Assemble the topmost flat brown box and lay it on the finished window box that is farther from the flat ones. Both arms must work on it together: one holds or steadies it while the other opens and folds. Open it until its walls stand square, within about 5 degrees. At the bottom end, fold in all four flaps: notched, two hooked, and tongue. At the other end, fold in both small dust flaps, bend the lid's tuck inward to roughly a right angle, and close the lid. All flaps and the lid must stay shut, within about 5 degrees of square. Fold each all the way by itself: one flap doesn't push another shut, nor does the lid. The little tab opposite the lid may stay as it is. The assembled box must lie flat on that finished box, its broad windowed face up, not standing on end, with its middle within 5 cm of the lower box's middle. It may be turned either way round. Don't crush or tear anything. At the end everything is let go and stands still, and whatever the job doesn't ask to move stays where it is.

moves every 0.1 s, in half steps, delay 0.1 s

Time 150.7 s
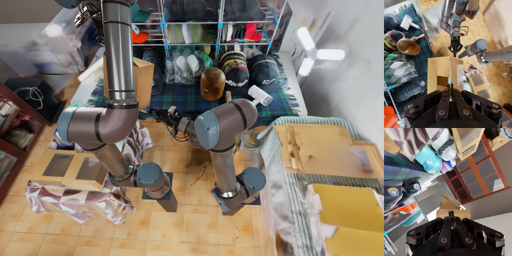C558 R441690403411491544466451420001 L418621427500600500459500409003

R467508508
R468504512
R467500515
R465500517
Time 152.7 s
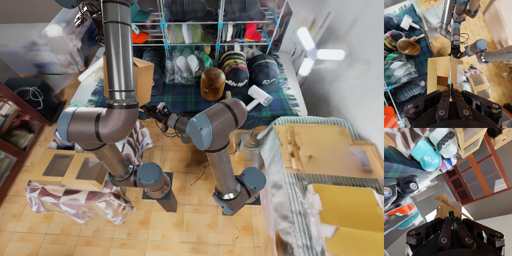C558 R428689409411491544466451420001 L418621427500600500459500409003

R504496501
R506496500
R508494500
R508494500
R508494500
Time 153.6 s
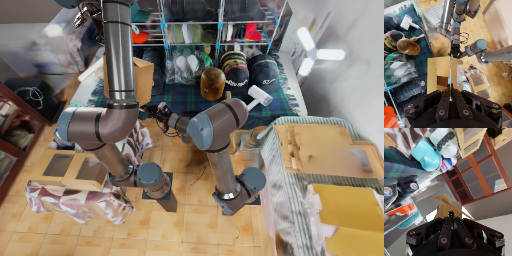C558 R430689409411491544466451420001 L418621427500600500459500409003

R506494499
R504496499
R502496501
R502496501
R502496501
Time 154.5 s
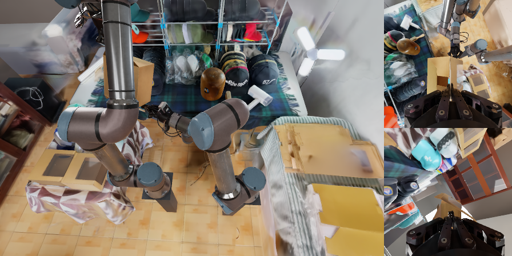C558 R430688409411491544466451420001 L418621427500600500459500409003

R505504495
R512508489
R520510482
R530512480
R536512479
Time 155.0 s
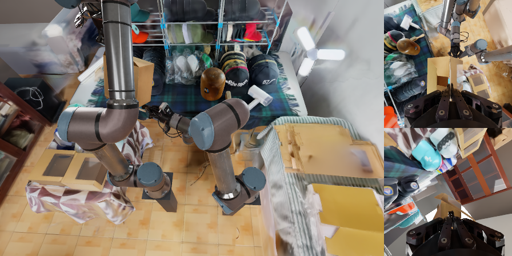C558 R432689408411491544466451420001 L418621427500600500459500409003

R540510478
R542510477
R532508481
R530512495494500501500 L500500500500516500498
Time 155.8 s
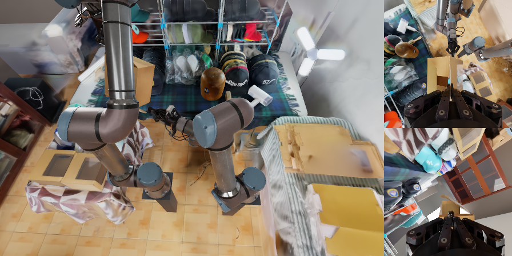C558 R440691406411492544466448422001 L418621427500600500443500418003

R528528528478498503507 L500500500500652500498
R528532530476498502500 L500500500500668500498
R528532530476498502500 L500500500500678500498
R520526522482498501500 L500500500500638500498
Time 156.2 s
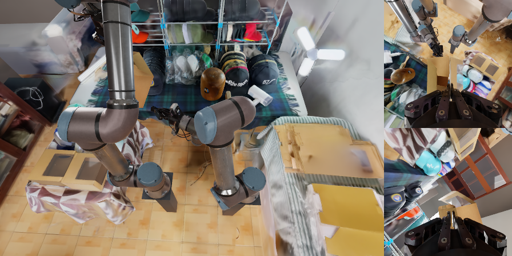C558 R444694409410495544468440427008 L418621427500600500405500467003

R520526522482498501506 L500500500500640500498
R519524520482498502506 L500500500500638500498
R517522518484498502506 L500500500500620500498
R517522518484498502508 L498500500500620500498
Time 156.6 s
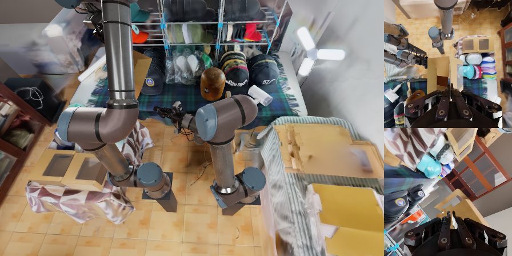C558 R446697412410497544469435431011 L418621427500600500403500525003

R517522518486498502505 L498500500500616500498
R515522519486498502500 L499500502500614502498
R512518515488498501500 L499500502500592502498
R512518514488498501500 L499500502500586502498
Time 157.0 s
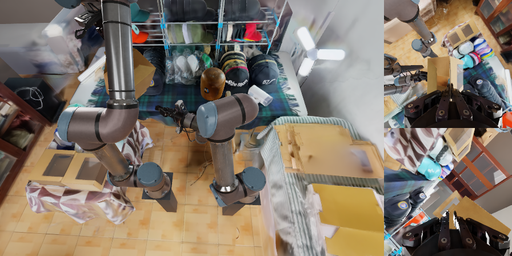C558 R448698414410498543470431434016 L418621427500600500426500567003

R512516514490498501500 L500500502500582500498
R511516512490498501500 L500500500500580500498
R511516512490500501500 L500500500500578500498
R509516512490500501500 L500500500500572500498
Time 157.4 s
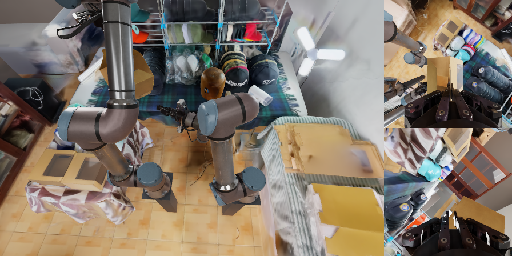C558 R450700415409500542471428437016 L418621427500600500452500588003

R509516510490500501506 L500500500500564500498
R509514510492500500506 L500500500500556500498
R508514508492498500506 L500500500500550500498
R506512509492498500506 L500498500500544500498
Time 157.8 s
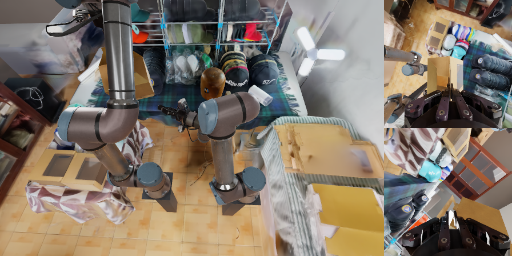C558 R451701417409501542471426439018 L418621427500600500477500597003

R506512507492498500500 L500498500500540500498
R506512507494500500500 L500498500500536500498
R504510507 L500498500500534500498
R504510507494500500500 L500500502500532500498
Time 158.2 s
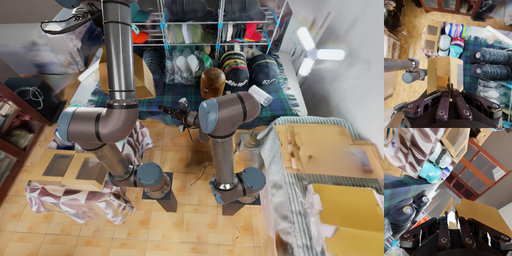C558 R452702417409502542471425441022 L418621427500600500493500600003

R503510505 L500500502500530500498
R503510505 L500500502500526500498
R503510505 L500500502500528500498
R503510505496500501500 L500500502500530500498
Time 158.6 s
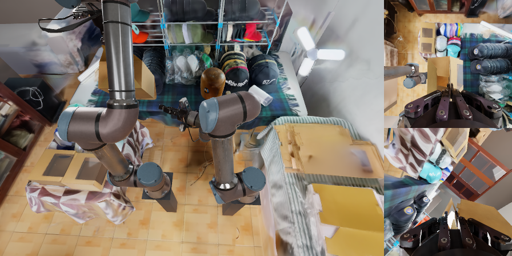C558 R452702418409502542471424442022 L418621427500600500505500600003

R503510505494500501500 L500500502502534500498
R505510505 L500500502502538500498
R505508505 L500500502502538500498
R505508505494498500500 L500500500500538500498
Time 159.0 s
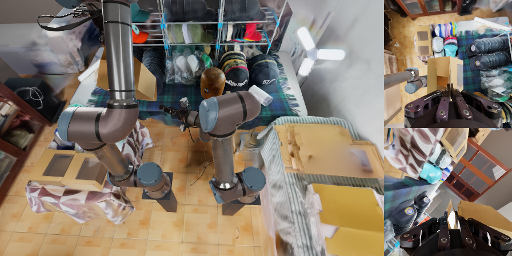C558 R453703419409502542472423443022 L418621427500600500519500598003

R503508503 L500500500500540500498
R501508504 L500500500500544500498
R500506502 L500500500500534500498
L500500500500524500498
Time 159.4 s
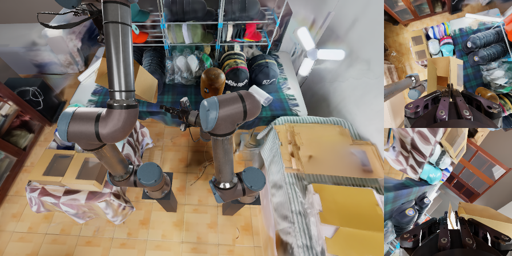C558 R453703419409503541472422444022 L418621427500600500536500593003

L500500500500514500498
L500500500500508500498
hold
hold
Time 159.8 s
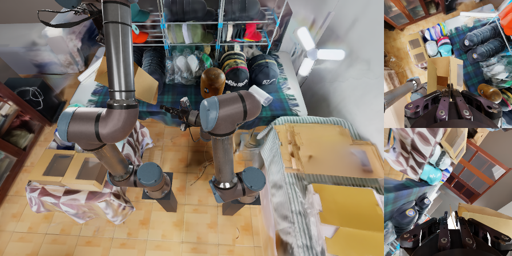C558 R453704419409504541472422445022 L418621427500600500541500591003

hold
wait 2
R489502505
R478502512502500501500
R469504516503500503500
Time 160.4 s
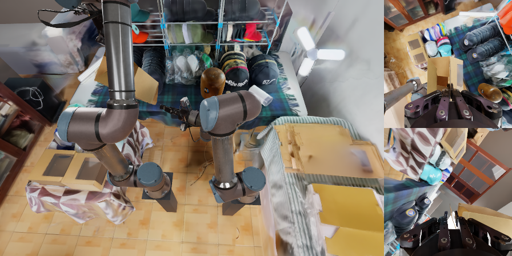C558 R453704419409504541472422445022 L418621427500600500542500591003

R462506522
R470504518
R467504517500500502495
R465502517500500502495
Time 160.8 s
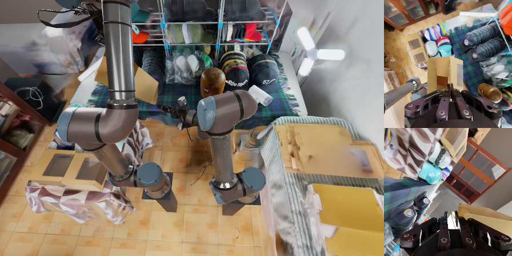C558 R449704422409502541473422444022 L418621427500600500542500591003

R461502518500500502495
R457502519
R455502520
R459502519
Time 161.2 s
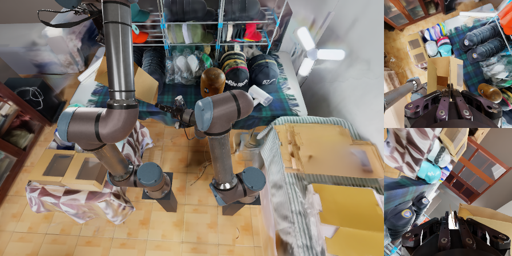C558 R444704424409501541474422444016 L418621427500600500542500591003

R470502514500500500484
R482502509498500500484
R489500505498498500484
R494500501
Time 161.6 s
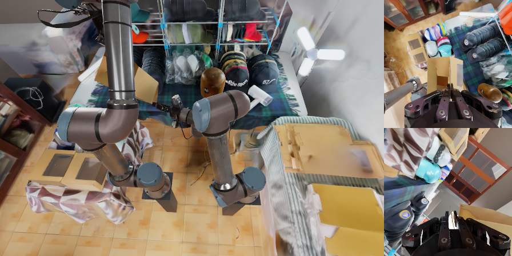C558 R441705425409501541474422444009 L418621427500600500542500591003

R496500501500500500491
hold
hold
hold
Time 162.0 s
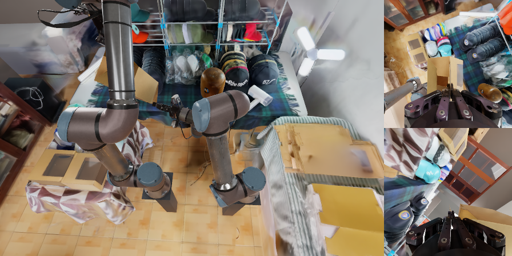C558 R440705425409501541474421444003 L418621427500600500542500591003

hold
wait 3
R500498498485500506498
R500496498470500512498
R499494496457500519498
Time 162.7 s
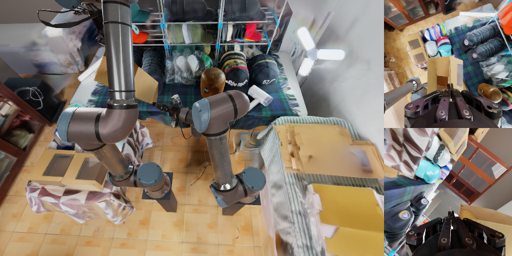C558 R440705426409501541474420446003 L418621427500600500542500591003

R499492496448500523498
R499490494442500525498
R499490494441500527498
R499490496439500528498
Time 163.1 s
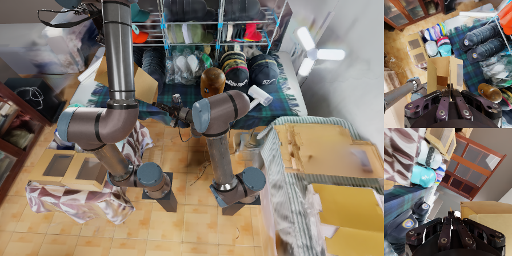C558 R440704425409502541483408465003 L418621427500600500542500591003

R499488496439500528498
R499488496439500528498
R500488498441500527498
R500488498441500527498
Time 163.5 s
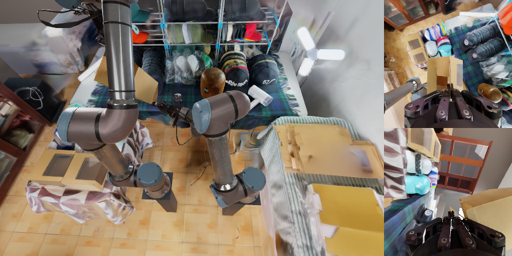C558 R440703425409501541494401490002 L418621427500600500542500591003

R500488498441500527498
R500486500441500527498
R500486500439500528498
R500486500439500526498
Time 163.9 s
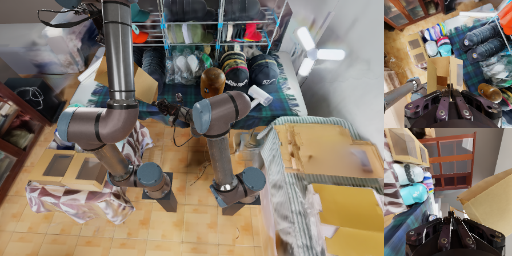C558 R440702425409501541505401515002 L418621427500600500542500591003

R502488501439500526498
R502488501439502526498
R503488503439502528498
R502490501454502522498
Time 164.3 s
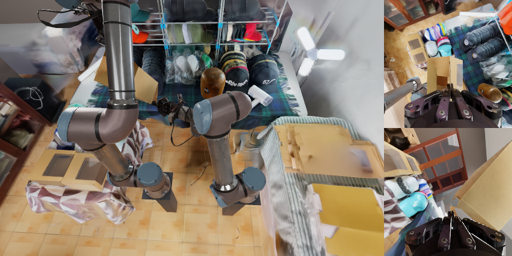C558 R440701425409502541516409539002 L418621427500600500542500591003

R502492501469500514498
R500494502484500508514
R500494502493500504512
R500496500497500503512
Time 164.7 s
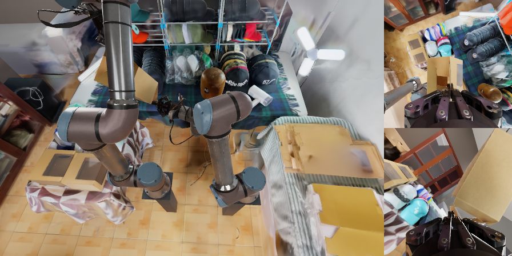C558 R440700425409502541521416550002 L418621427500600500542500591003

R500496500498500500512
R500496500500500500507
hold
hold
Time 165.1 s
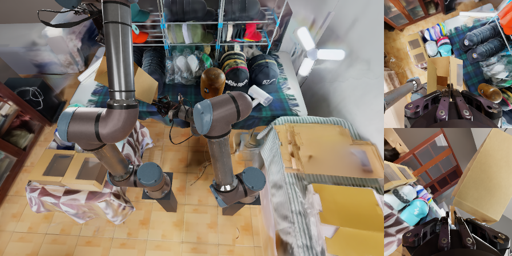C558 R440700425409502541521417551014 L418621427500600500542500591003

hold
hold
hold
hold
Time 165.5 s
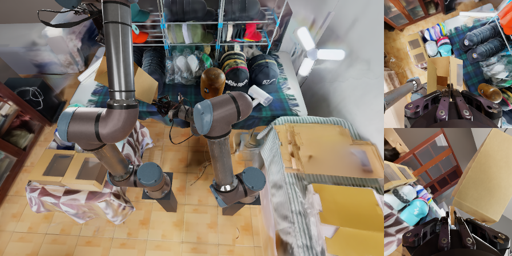C558 R440700425409502541521416551014 L418621427500600500542500591003

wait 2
R511502495
R522502490
R533502485
R541500481
R542500479
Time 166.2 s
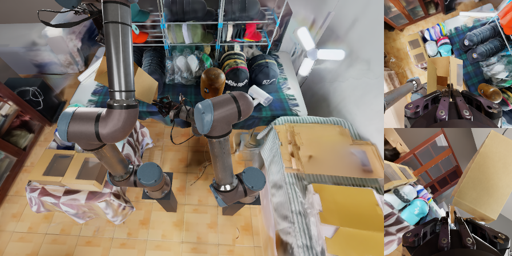C558 R443700424409502541521416551014 L418621427500600500542500591003

R542500479
R535500483
R529490491487498507500
R524480498475498515500
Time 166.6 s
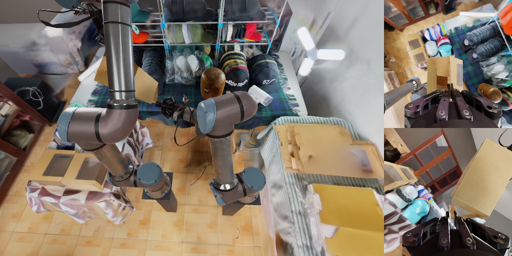C558 R447700422409502541521416551014 L418621427500600500542500591003

R521472503464496521494
R520466507457496525494
R521464509453496526490
R521460511452496529490
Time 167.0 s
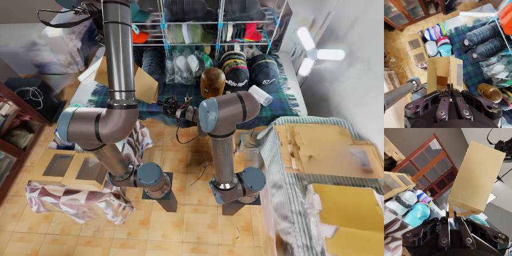C558 R450697423408499539527427563012 L418621427500600500542500591003

R521460511452496529489
R521460511452494529493
R517470508462496522494
R512480505475496515500
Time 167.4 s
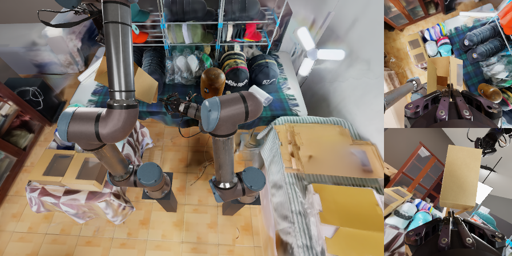C558 R452692424408496538534445576003 L418621427500600500542500591003

R507488502485498508500
R502494501493500504500
hold
hold
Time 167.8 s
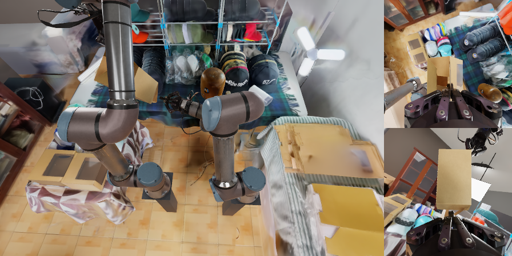C558 R453691424407496538535451580001 L418621427500600500542500591003

hold
hold
hold
hold
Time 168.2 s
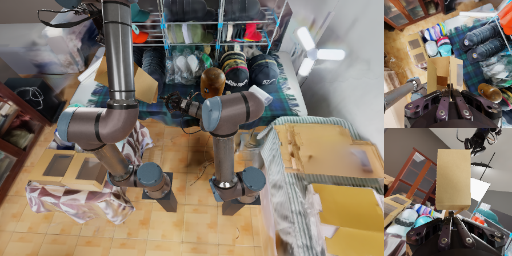C558 R453690425408496538535451580001 L418621427500600500542500591003

R493498504
R485496508499502502500
R474496513
R469496516
R466500519
R465500517
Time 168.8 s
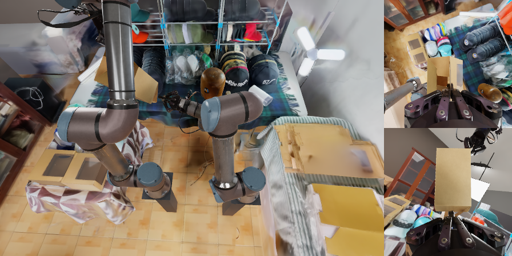C558 R450689426408495539536452580001 L418621427500600500542500591003

R467502517
R469502516
R474502513
R478500510
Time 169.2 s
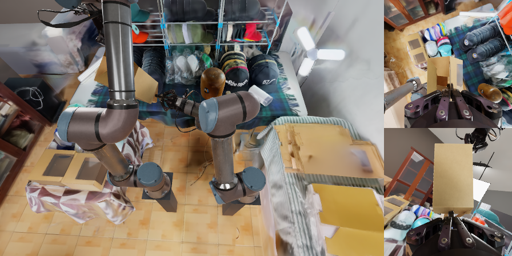C558 R446689428408495539537452580001 L418621427500600500542500591003

R479498507
R481498507
R481496507
R483496506
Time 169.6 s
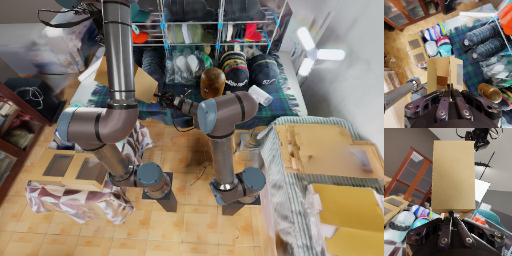C558 R444689428408495539537452580001 L418621427500600500542500591003

R484498504
R484498504
R486498503
R489498505
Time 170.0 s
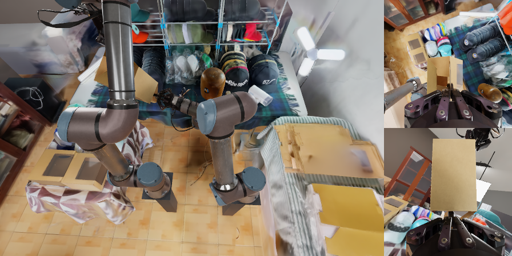C558 R442688429408495539537452580001 L418621427500600500542500591003

R489498505
R493500504
R496500501
hold
